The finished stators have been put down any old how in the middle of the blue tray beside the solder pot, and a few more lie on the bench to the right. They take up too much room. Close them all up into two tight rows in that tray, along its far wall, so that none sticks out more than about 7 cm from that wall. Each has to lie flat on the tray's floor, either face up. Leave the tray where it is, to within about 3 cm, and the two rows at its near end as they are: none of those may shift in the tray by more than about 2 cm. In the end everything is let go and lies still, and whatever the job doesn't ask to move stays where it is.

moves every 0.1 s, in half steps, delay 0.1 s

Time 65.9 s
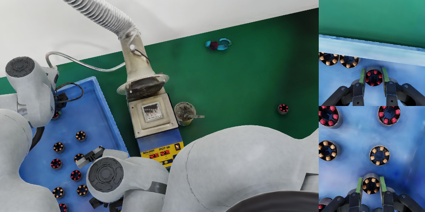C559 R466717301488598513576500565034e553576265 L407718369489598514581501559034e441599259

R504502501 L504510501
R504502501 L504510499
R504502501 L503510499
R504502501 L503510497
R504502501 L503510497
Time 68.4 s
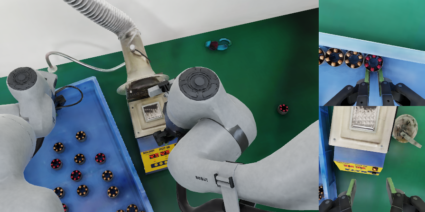C559 R520680335494599515589498545060e586555246 L405718369483596523578499562018e444595257

R676506565501514504500 L536450451
R675508564502514505500 L559434423
R672512565504514508500 L590434385501502504540
R670514567504514508500 L608438356501500504540
R669518568504514508500 L622452335499506504540
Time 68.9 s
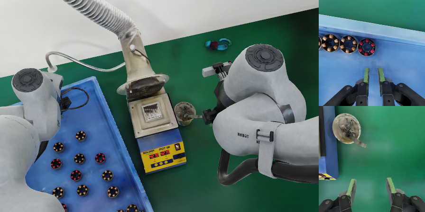C559 R554682349497599515594498533060e592555249 L415713362483596523580500560030e448588253

R665522573504514506500 L629462323496512501530
R664528577502514505500 L629468321494520498521
R663530585502514505500 L627470322494526498512
R663530592503514503500 L624470325495528496500
R663532596505516504500 L627470329495530496500
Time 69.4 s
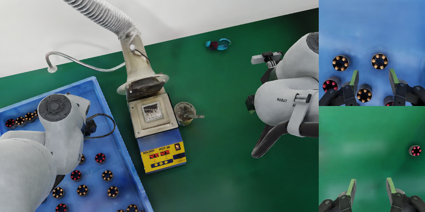C559 R584686361498599515597499523060e596556255 L437712339487597519586502551061e456574241

R650546591505514504500 L627472335496532494500
R639560587505514504500 L622472342498532495500
R602586570503512503500 L607472360499530496500
R571604557503510503500 L591472375499526497500
R537608541503506503500 L563484401501518498500
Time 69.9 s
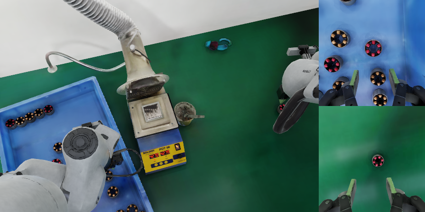C559 R613697374500599515599498511060e599563271 L461711313493599515595502532061e459564228

R515604529505502504500 L541498421503512499500
R503590520505500504500 L522514438505506498500
R498578516507498505500 L514528450505502498500
R500564511507498505500 L510534459505500498500
R501556509507498505500 L511540468
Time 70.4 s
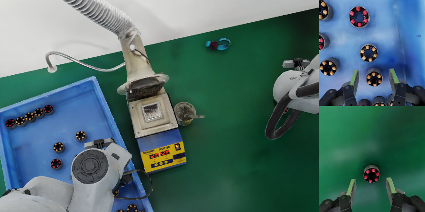C559 R614715376501599514600498510060e599572283 L466715303495599514596501526061e461563225

R502532511507498505500 L509526480
R501510515507500505500 L508510490
R499496515507500505500 L506496494506498500500
R500490513507500505500 L505490498506498500500
R499492508507500505500 L505488498506498500500
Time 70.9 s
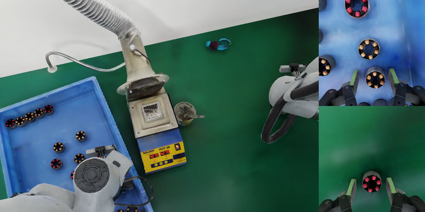C559 R615719377501599515600498510060e599575287 L466719301495599514596501526061e462564228

R498494506504500506500 L506488496506498500500
R499494504504500506500 L504488495506498500500
R499494504504500506500 L504490495
R499494504504500506500 L504490495
R499496504504500506500 L504490495
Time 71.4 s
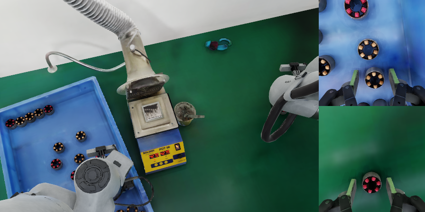C559 R615719377501599515600498510060e599575287 L466719301495599514596501526061e462564228

R499496502504500506500 L504490495
R499496502 L504490495
R499496502 L503492492
R499496502 L503492491
R499496502 L501492490
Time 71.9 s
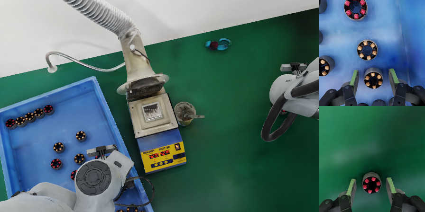C559 R615719377500599515600499509060e600575287 L467718302494598516596501527061e462564228

R499496502 L501492492
R499494502 L500492494
R499494502 L500492494
R499494502 L500492494
R500494500 L500492494
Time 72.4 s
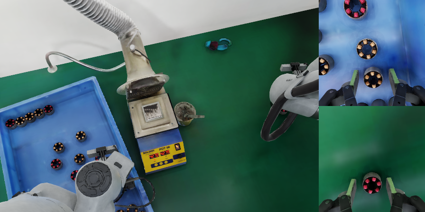C559 R615719377499599515600499509060e600575287 L467719302494598517596501527061e462564228

R500496500 L498492493
R500496500 L500492494
R500496500 L499492496
R500496500 L499492497
R500494500 L499494497
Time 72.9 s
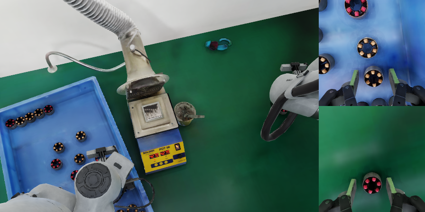C559 R614719378499599516600500509060e600575287 L467718301495598517596501527061e462564227

R500496500 L499494497
R501496498 L499496497
R499496496 L499496497
R499496496 L499496497
R499496496 L499496497500500500460
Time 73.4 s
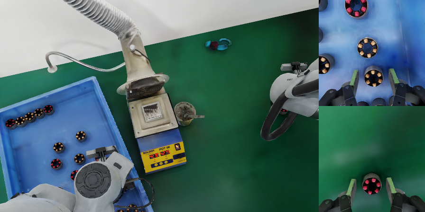C559 R615718378498599516600500509060e600575287 L467718301495598517596501527061e462564227

R499496496 L501494498500500500460
R499496496 L501494498500500500460
R499496496 L501496498500500500460
R499498496 L501496498498500499462
R499498496 L499498497498500499465
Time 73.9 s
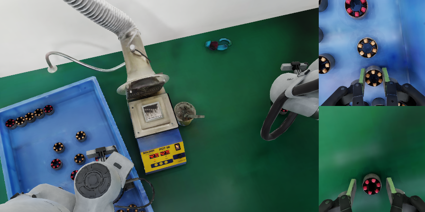C559 R615718378498599517600500510060e600575287 L467718301495598517596501527035e462564227

R499498496 L499496497498500499465
R499496496 L499496497498500499465
R499496496 L499496497
R499496496 L499496497
R499496496 L499496497
R499496496
R499496497 L499472497
L499446497
L488428515
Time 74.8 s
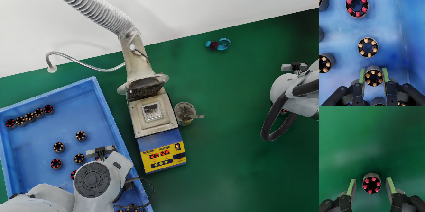C559 R615718378498599517600500510060e600575287 L467716301495599516596501528035e461562225

L477420530
L449444565500494500490
L430470596500488500490
L411496630498484499490
L404514651498482499490
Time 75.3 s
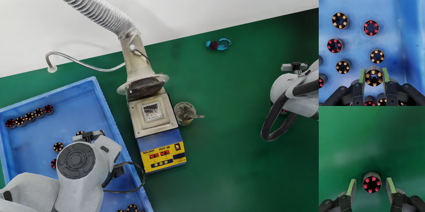C559 R615718378498599517600500510060e600574286 L459704309494598517595500531035e457560220

L401530666496480499490
L402540673496478501490
L403544678496478501490
L404546680496480499490
L403546682496480499490
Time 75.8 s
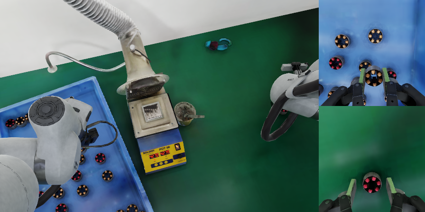C559 R615718378498599517600500510060e600574286 L438703334491598516589500545035e453567233

L402546682496480499490
L408548675496480499490
L415548667499482497490
L439568637499488497490
L459588609499492497490
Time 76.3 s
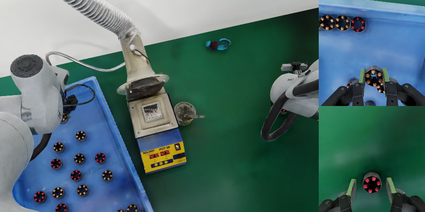C559 R615718378498599517600500510060e600574286 L419703360489598514582501557035e448582249

L481594576
L498590554
L505578540
L508568531
L510552525
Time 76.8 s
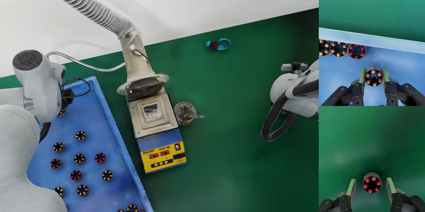C559 R615718378498599517600500510060e600574286 L413714370489598514581501559035e445596258

L510542520
L511536517
L512532515
L512532513
L513534511
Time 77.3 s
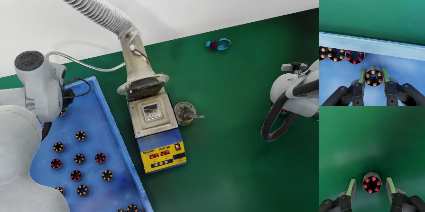C559 R615718378498599517600500510060e600574286 L413715371488598514581501559035e445598259

L513534511
L514534509
L513534511
L514534509
L514534509
L514536509
L514536509
L514536509
L514534509
L513534511
L511532510
L509526510
L507522509
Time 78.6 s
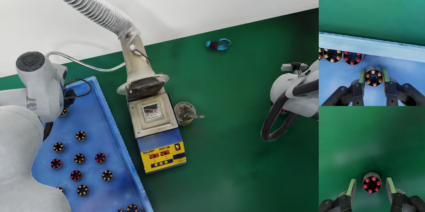C559 R615718378498599517600500510060e600574286 L414716371489598514581501559035e445599260

L508520507
L503506503500500500515
L499496497500500500515
L515498476504500501515
L532500452509500505509
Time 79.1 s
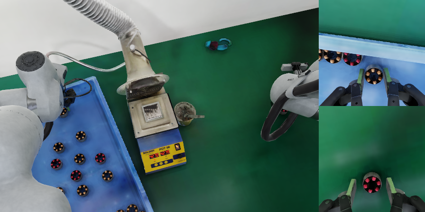C559 R615718378498599517600500510060e600574286 L414716372489598514581501559045e445599259

L544504437512500508491
L551506423513500511490
L539510433511496512468
L524514449509492512476
L497514480505494510478
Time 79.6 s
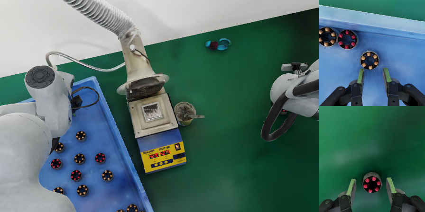C559 R615718378498599517600500510060e600574286 L420717365486597521580499560032e449593257

L475512506504496508486
L458510528504498508500
L450510544502500505500
L449514554
L453520555
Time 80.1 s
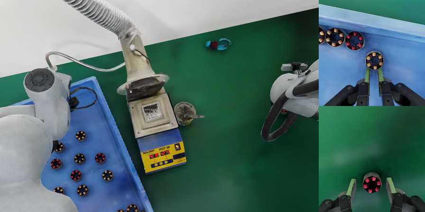C559 R615718378498599517600500510060e600574286 L416716367484596522578499563018e450592257

L469524544499504504500
L485526531499504504500
L495526520499506504500
L501522515499506504500
L498520512499506504500
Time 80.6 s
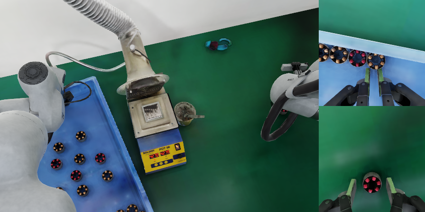C559 R615718378498599517600500510060e600574286 L411716372483596523578499563018e447597259

L497520509499504504500
L497520509499504504500
L497520509499504504500
L497520509499504504500
L497520509499504504500
L497520509499504504500
L495518509499504504500
L494514506
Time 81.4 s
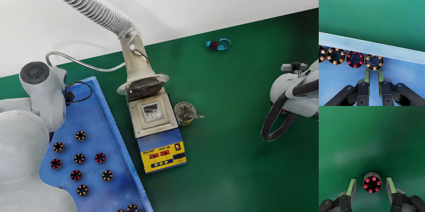C559 R614718378498599517600500510060e600574286 L412717372483596522578499563018e447598259

L494506506
L492500506
L492500506
L506484489
L518468473
L538446448
L557426423
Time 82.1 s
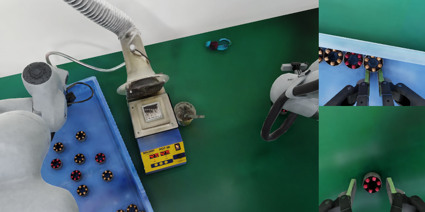C559 R614718378498599517600500510060e600574286 L412718372483596522579500562018e448597259

L586428384502500501537
L609438350502498501537
L624458323497504497534
L630472306493510495525
L630478302490514492516
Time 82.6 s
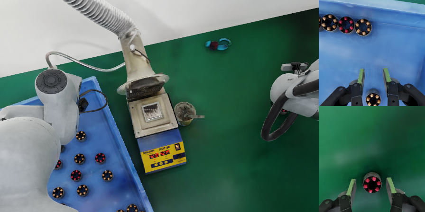C559 R614718378498599517600500510060e600574286 L430711356483596521582502558048e456582249

L625478304491516490506
L618476313493518491500
L614476322493518491500
L600476343494516492500
L589476362496512492500
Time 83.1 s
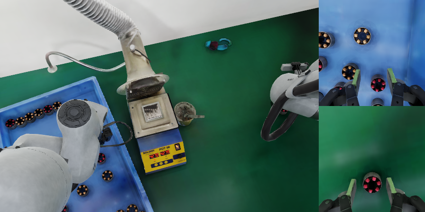C559 R614718378498599517600500510060e600574286 L450711332488598516588503548054e461570237

L564490391498506493500
L544506412500502494500
L527522431
L518532443
L515538452
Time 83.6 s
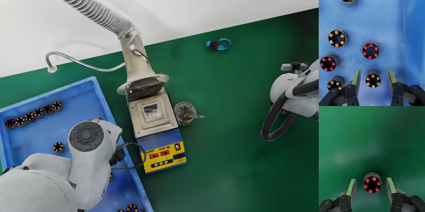C559 R614718378498599517600500510060e600574286 L459713317492599513591502542054e462566231

L514542460
L512528472
L509512482
L507500486
L507494487505496498500
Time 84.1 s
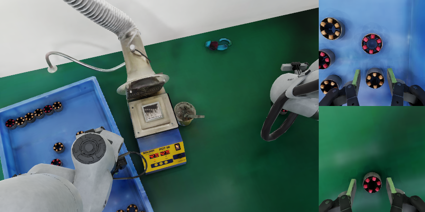C559 R614718378498599517600500510060e600574286 L460718314492599513591502542054e463568233

L507492487505496498500
L507494487
L507494486
L507494486
L505494485
L505494485
L505494485
L505494485503496499460
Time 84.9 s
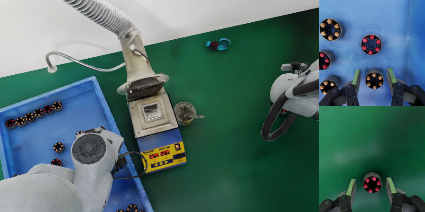C559 R614718378498599517600500510060e600574286 L460718315492599514591502542054e463568233

L505494485503496499460
L506494483503496499460
L505494485503498499460
L505494485503498499466
L505494485503498499466
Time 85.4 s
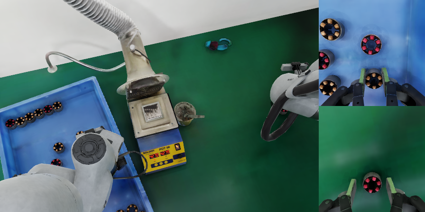C559 R614718378498599517600500510060e600574286 L460718315492599514590501543034e463568233

L505494485503498499466
L505494485
L506494483
L503494484
L502496484
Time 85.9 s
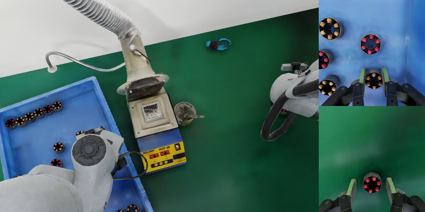C559 R614718378498599517600500510060e600574286 L461718315492599515590500543034e463567233

L500468487
L500442489
L487426506
L476418521
L450438558497496501490
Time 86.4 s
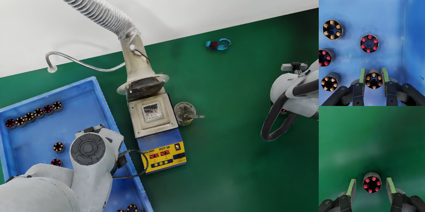C559 R614718378498599517600500510060e600574286 L461713316493598516590499544034e462566231

L428460595497494501490
L410484629496490501490
L402504652496488501490
L403520665494488498490
L409530673494490498490
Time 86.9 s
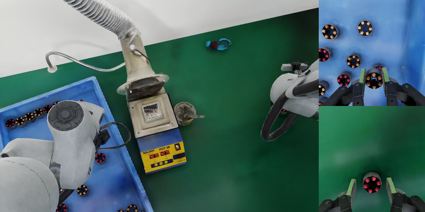C559 R614718378498599517600500510060e600574286 L446704333490598517587500550034e458567233

L414534677495490496490
L415534680495490496490
L419532673495490496490
L425530664496490494490
L446546634496494494490
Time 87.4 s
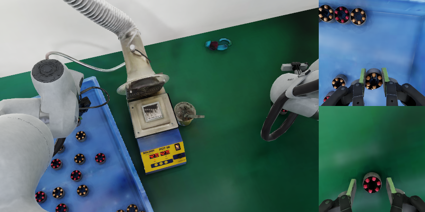C559 R614718378498599517600500510060e600574286 L428706361487598515582502557034e453583250

L463564604496498492490
L483570571496500492490
L496568547496502492490
L503556533496502492490
L507544524496504492490
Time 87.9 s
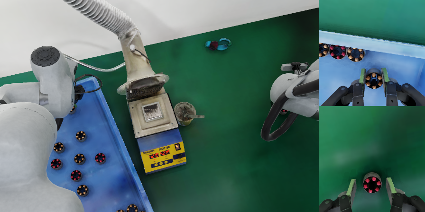C559 R614718378498599517600500510060e600574286 L421715375486598514580503560034e449600260

L507528517496502492490
L506516513496502492490
L506510508496502492490
L507510505497502490490
L508510503497502490490
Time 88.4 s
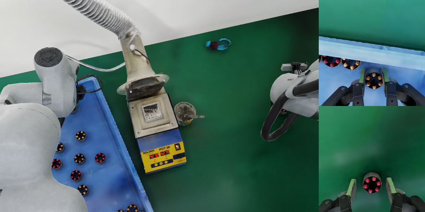C559 R614718378498599517600500510060e600574286 L421718377486598514580503560034e449604262

L508510501496502492490
L508510501496502492490
L510510501496504492490
L510510501496504492490
L510510501496504492490
L508510501496502492490
L508510501496502492490
L508510503498502493490
L506510502498502493490
L506510502498502493490
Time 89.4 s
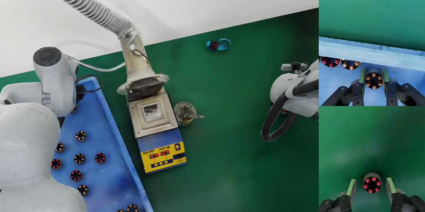C559 R614718378498599517600500510060e600574286 L421718377487598514580502559034e449604262

L506510502498502495490
L506510502
L506510500
L506510500
L506510500
L506510500
L506510500
L506510500
L504510499
L501502498501500498514
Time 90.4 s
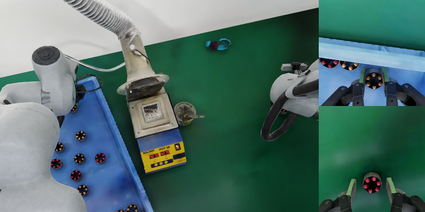C559 R614718378498599517600500510060e600574286 L421718377489598513581501559034e448604262

L499494497503500499510
L516488472506500502510
L533480448511500506500
L541478434514500509495
L545472421515498512495
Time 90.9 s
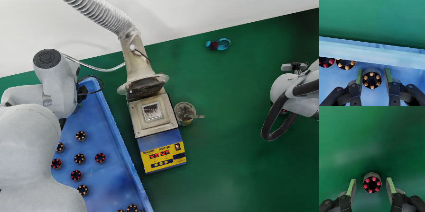C559 R614718378498599517600500510060e600574286 L424719376489598517582499558043e450603261

L531472426512492513475
L516476438511488512479
L489478466507490511482
L469482491506492508491
L454482511504494508500
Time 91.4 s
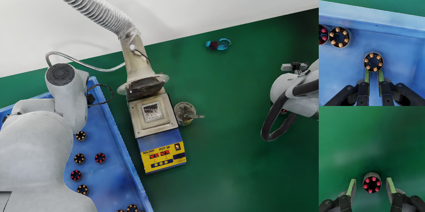C559 R614718378498599517600500510060e600574286 L429719371485597521580499560018e455597259

L443482524504496508500
L439484535504496508500
L439486540502498507500
L455490531502500507500
L471490522
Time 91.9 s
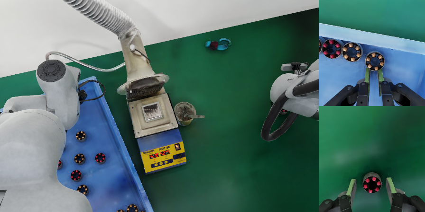C559 R614718378498599517600500510060e600574286 L421718375484596522579499562018e452599260

L485490512
L492488506
L492486506
L492486506
L492486506
L492486506
L506478489
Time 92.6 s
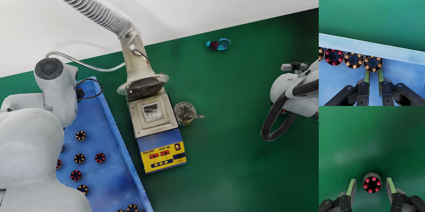C559 R614718378498599517600500510060e600574286 L420718376483596522579500562018e451600261

L518470473
L535450444
L547432417
L552436366500496500540
L552444323500496500540
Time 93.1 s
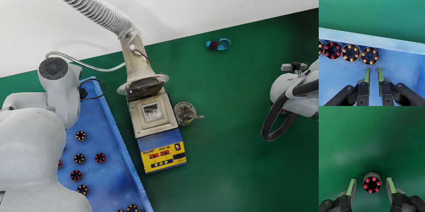C559 R614718378498599517600500510060e600574286 L425713373482596523580501560021e454594257

L550462288497502497540
L548474269493508495530
L549480261490512492521
L549478261490516492512
L548476269491520490500
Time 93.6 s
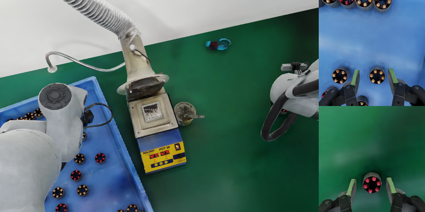C559 R614718378498599517600500510060e600574286 L432711342485597519583502555061e457576243

L552476276491520490500
L548476299493520491500
L545478321494518492500
L537490360498512493500
L532502391502508494500
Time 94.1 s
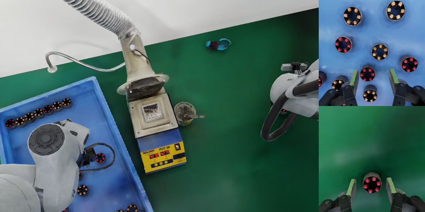C559 R614718378498599517600500510060e600574286 L439710313490599514589503545061e455564229

L527520418503504497500
L523532436
L519540447
L515544459
L510532472
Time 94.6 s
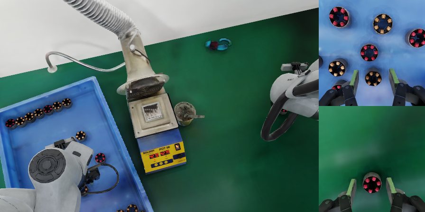C559 R614718378498599517600500510060e600574286 L442714304492599514590502543061e455562226

L505516480
L503504486
L502496488
L502494488
L502496488
L502496488
L502496488
L502496488
L502496488
L503496486
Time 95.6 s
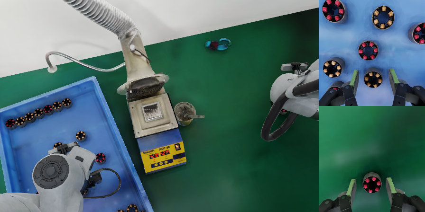C559 R614718378498599517600500510060e600574286 L443718303491599515591502542061e456564228

L501496485
L500496487
L501494492
L501494492
L501494492
L501494492
L501494492
L501494492
L500492494
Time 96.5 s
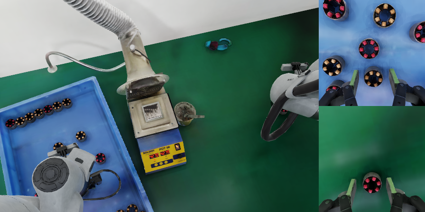C559 R614718378498599517600500510060e600574286 L443718302492598515590501543061e455564228

L500492494
L501492496
L501494498
L501496498
hold
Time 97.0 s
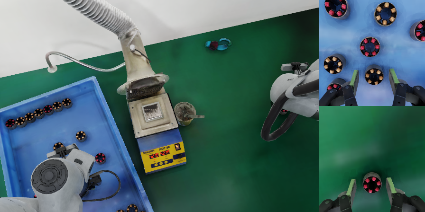C559 R614718378498599517600500510060e600574286 L443717301492598515590501544061e455563228

hold
L501498498500500500460
L500498500500500500460
L500498500500500500460
L500498500500500500460
L500498500500500500462
